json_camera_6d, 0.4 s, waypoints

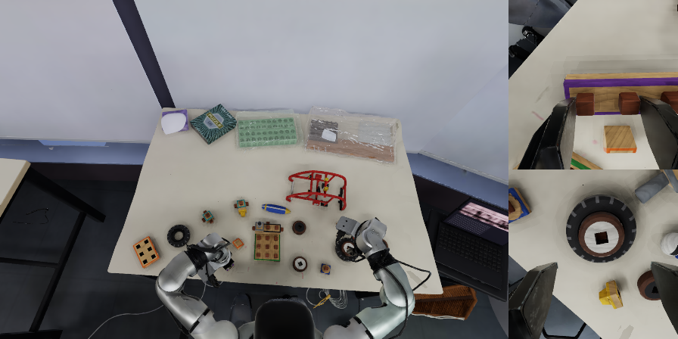R 344 255 906, -1 47 88, 60 -70 38, 71. L -106 322 933, 0 46 89, -69 -64 33, 45. Camera 1021, 0 -48 -88
{"right": {"position": [0.344, 0.255, 0.906], "rotation": [-0.800, -0.532, 0.277, 0.599, -0.704, 0.381], "gripper": 0.071}, "left": {"position": [-0.106, 0.322, 0.933], "rotation": [-0.725, 0.609, -0.323, -0.689, -0.644, 0.333], "gripper": 0.045}}

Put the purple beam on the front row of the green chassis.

{"right": {"position": [0.344, 0.254, 0.906], "rotation": [-0.798, -0.535, 0.279, 0.603, -0.703, 0.378], "gripper": 0.071}, "left": {"position": [-0.023, 0.300, 0.910], "rotation": [-0.391, 0.808, -0.440, -0.920, -0.346, 0.184], "gripper": 0.031}}
